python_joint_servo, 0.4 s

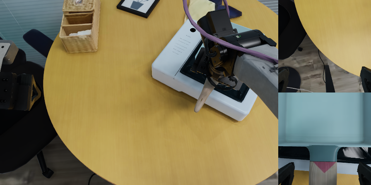R joints 21 112 97 -54 19 41, 447 -163 161, 44 -18 -88, -41 -91 -2, 80. L joints 12 75 89 -80 6 10, 271 309 290, 43 -2 -90, 0 -100 2, 90. Camera 56 -1 707, 49 9 -87, 10 -99 -5
right.servo_j([0.359, 1.946, 1.695, -0.940, 0.336, 0.721])
right.gripper.move(0.080)
left.servo_j([0.207, 1.302, 1.561, -1.396, 0.104, 0.180])
left.gripper.move(0.090)

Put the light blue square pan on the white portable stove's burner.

right.servo_j([0.409, 1.648, 1.557, -0.980, 0.354, 0.745])
right.gripper.move(0.090)
